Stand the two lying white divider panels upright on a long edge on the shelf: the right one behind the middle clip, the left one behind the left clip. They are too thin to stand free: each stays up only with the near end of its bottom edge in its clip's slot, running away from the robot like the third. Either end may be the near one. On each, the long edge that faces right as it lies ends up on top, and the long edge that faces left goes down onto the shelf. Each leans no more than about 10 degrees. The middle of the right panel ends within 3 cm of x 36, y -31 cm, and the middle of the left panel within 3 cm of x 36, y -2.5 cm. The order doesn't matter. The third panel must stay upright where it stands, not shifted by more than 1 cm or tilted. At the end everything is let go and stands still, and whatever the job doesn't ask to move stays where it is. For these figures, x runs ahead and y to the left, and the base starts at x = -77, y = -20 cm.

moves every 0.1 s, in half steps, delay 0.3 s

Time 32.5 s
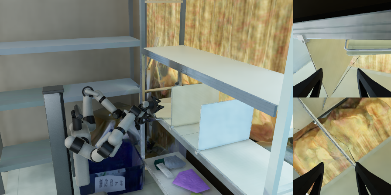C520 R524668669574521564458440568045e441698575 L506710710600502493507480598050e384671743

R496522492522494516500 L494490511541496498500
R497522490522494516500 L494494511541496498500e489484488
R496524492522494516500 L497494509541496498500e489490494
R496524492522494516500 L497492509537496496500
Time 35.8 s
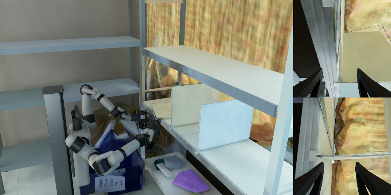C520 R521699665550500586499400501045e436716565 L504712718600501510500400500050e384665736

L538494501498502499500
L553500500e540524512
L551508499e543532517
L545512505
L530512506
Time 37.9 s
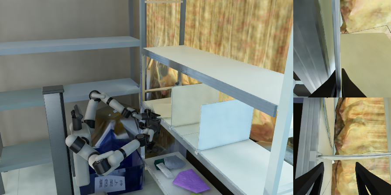C520 R521699666550500586499400500045e436716565 L524711719600500508500400501005e399679742

hold
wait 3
R493498513 L502472501492498497495
R487498525 L506446502487498495495
R482500534 L509424503479496493495
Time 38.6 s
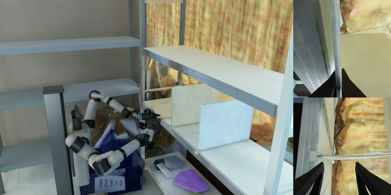C520 R521699666550500586499400500045e436716565 L524711719600500508500400501005e398679742

R480496538 L509410499476496489495
R480496538 L509406493478496490495
R482496540 L509404493476496489495
R481498542e512468513 L510404491474496489495e503500497
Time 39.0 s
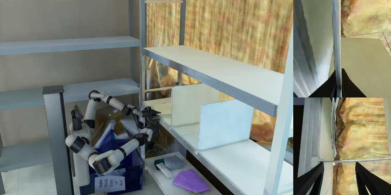C520 R519700670550500586500400500045e436716565 L526704721599500511499401512005e398679743

R482498540e512468513 L507416487478498490495e506500496
R482494540 L507424492477496492495
R483492543 L509430499472494494495
R482494540 L508430490479498493495
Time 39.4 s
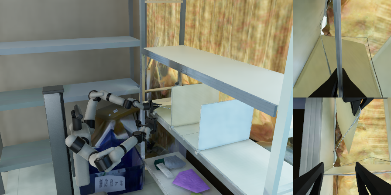C520 R515701677550500587500400500045e438712567 L527687720599497514493405529005e398679742

R481498542 L507426487477498492495
R481494546 L505422491469496491495
R482496540 L503434486480498491495
R481498542 L501434492480498491495
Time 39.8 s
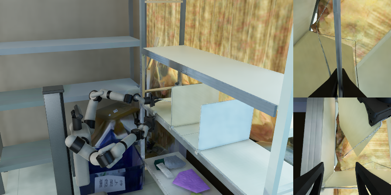C520 R512701684550500586501400500045e441708570 L529676722598497519488411545005e399678740

R483496547 L505428498469496491495
R476498562 L503416499464494489495
R478500562 L500420500465494490495
R483498560e525486543 L498430506465494490495
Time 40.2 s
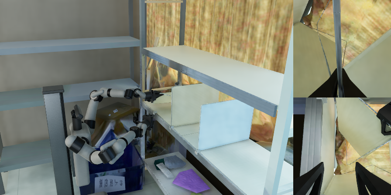C520 R510701691551500586501400499045e443704575 L530665722597497522484422560005e401677737

R486494559e525492543 L496434511466494488495
R491502556 L494440517466494488495
R490512558 L493450525465494490495
R488502559 L494462534463494491495
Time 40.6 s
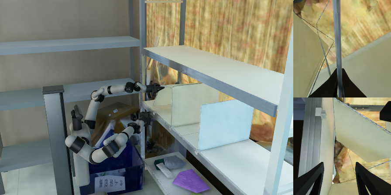C520 R505700703549499587499400500045e448699583 L531653725596499527477441578005e404676734

R487496561 L493468538463494491495
R489500560 L488474545463494491495
R489502560e522506552 L486476552463494489495
R491502554e518512545 L484482556467496491495
